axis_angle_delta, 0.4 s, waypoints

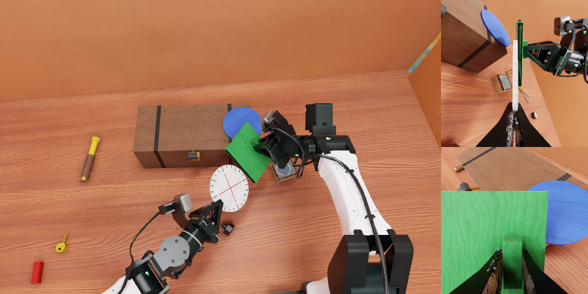R 398 -165 192, 39 67 -63, 77 -61 -18, 16. L 246 -38 193, 75 -63 -20, -25 -55 80, 4. Camera 62 -36 909, 43 -3 -90, -9 -100 -1

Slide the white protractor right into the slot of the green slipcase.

right position: 0.2 -0.1 0.3; rotation: -0.33 -0.94 0.00 0.9; gripper: 0.0
left position: 0.2 0.2 1.0; rotation: -0.81 -0.48 0.33 1.8; gripper: 0.0
